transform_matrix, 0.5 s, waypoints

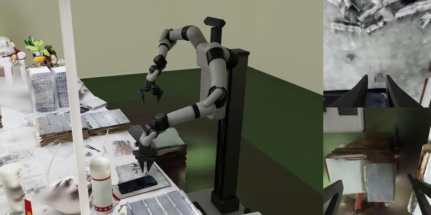R 300 -179 161, 0 0 -100, 100 1 0, 89. L 506 346 29, 1 0 -100, -100 1 -1, 23. Camera 928 1692 845, -33 -88 -34, -94 35 0
right matrix: -0.005 1.000 0.002 0.300 1.000 0.005 0.004 -0.179 0.004 0.002 -1.000 0.161; gripper: 0.089
left matrix: -0.007 -1.000 0.007 0.506 -1.000 0.007 0.001 0.346 -0.001 -0.007 -1.000 0.029; gripper: 0.023

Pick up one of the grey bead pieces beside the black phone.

right matrix: -0.005 1.000 0.002 0.302 1.000 0.005 0.003 -0.181 0.003 0.002 -1.000 0.162
left matrix: -0.006 -1.000 -0.001 0.503 -1.000 0.006 0.004 0.348 -0.004 0.001 -1.000 0.024; gripper: 0.024
